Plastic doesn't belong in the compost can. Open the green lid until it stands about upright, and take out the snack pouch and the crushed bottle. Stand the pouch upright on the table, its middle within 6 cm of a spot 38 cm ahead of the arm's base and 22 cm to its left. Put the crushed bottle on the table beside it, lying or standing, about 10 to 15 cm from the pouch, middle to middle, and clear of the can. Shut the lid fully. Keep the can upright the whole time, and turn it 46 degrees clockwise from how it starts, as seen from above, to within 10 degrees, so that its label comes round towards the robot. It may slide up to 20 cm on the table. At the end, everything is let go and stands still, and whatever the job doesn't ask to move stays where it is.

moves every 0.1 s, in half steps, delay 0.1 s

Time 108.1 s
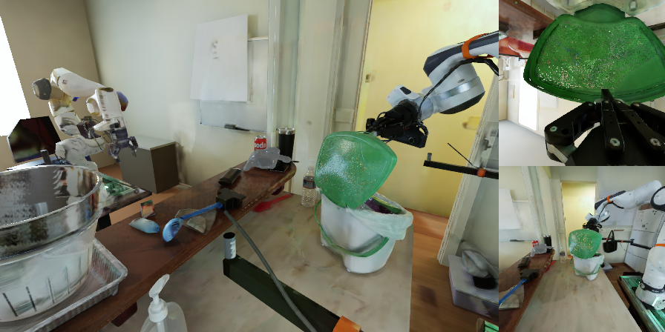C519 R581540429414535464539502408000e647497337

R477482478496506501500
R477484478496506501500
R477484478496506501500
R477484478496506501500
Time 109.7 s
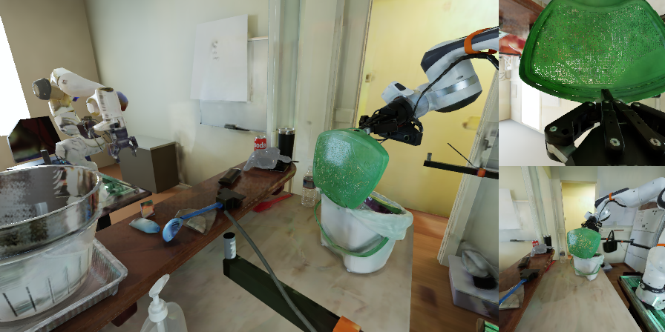C519 R574537425413534465537500407000e647496332

hold
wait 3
R527504514502500499500
R553506524502500496500
R569516531505500488540
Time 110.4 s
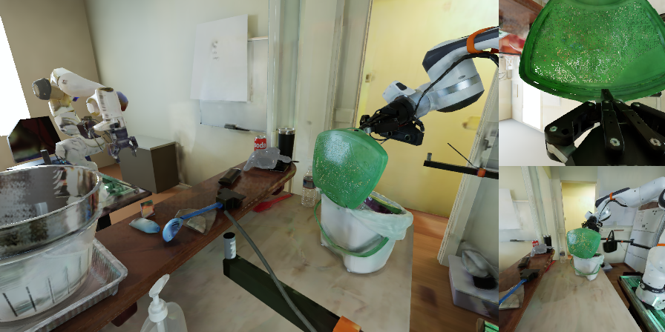C519 R575536425412534466536500407000e648496331

R576528533510498481540
R565544529517496468540
R552554525523494458540
R540562527527494452540
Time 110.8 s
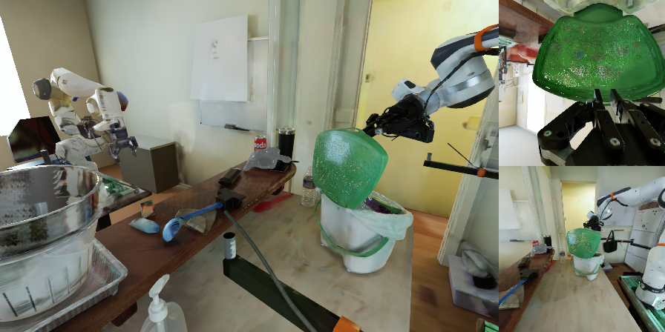C519 R583539429414542470533500406024e648496331

R532564526531496449540
R528564521531496449540
R527562520531498449537
R531562519529500447528
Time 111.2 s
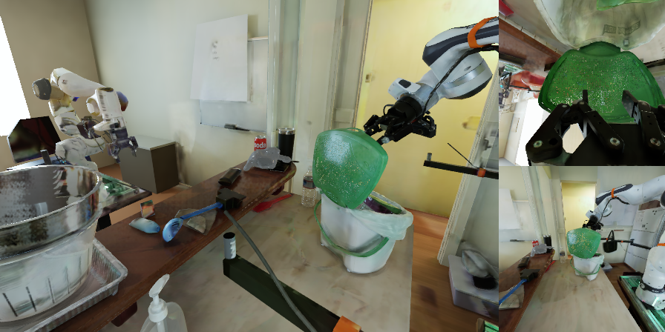C519 R587548433429567478534506406063e648496329

R531564516528500449519
R533566515528500449511
R534566513528500449500
R534568513526502447500
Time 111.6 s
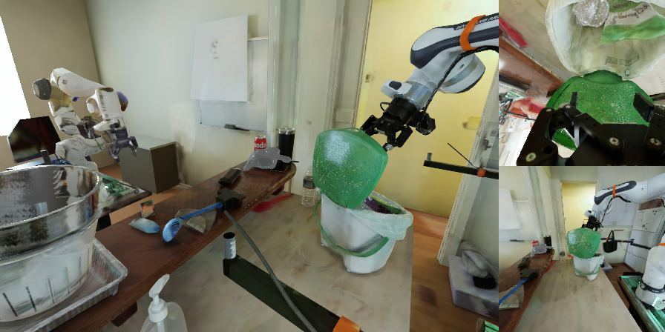C519 R589554435445582488535511407083e647496325

R534566513526502447500
R534562513526502450500
R533554512524500457500
R532548510521500462500
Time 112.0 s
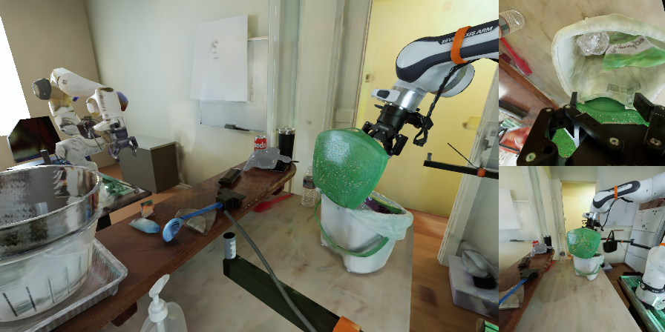C519 R592563438468595502537515408083e646496321

R529534507514500473500
R528530506511500475500
R528526508509500477500
R528526508511500475500
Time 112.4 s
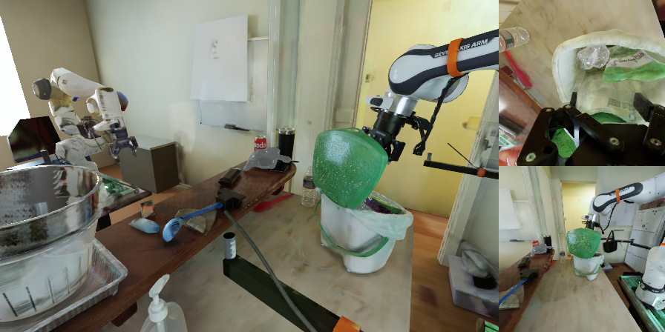C519 R593567438477597508538516409083e646496319

R526528510511500475500
R526528510511498475500
R526524510509498480500
R525518508507500484500
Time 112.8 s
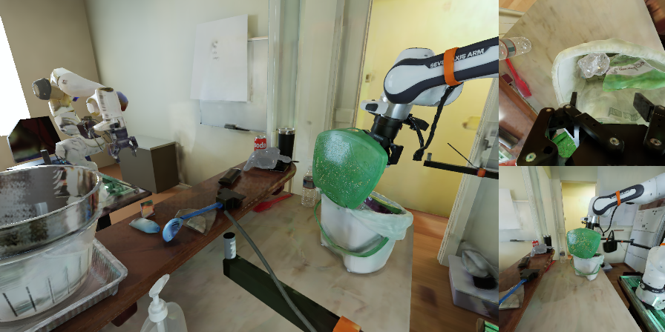C519 R594569439485598513539517410083e645496318

R524512507504500489500
R524510507502500490500
R524508507502498490500
R524508507502498490500
